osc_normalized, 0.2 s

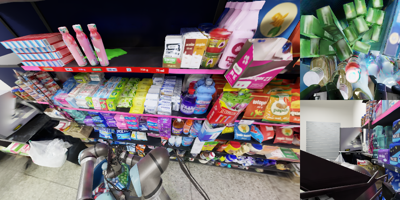R 290 432 898, 14 99 0, 99 -14 0, 87. L 243 615 218, 0 0 -100, -98 19 0, 56. Camera 80 -16 1773, 69 16 -70, 15 -99 -8

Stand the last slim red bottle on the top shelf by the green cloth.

[0.000, 0.000, 0.000, 0.000, 0.000, 0.000, -1.00, 0.003, 0.001, -0.061, 0.000, 0.000, 0.000, -0.28]
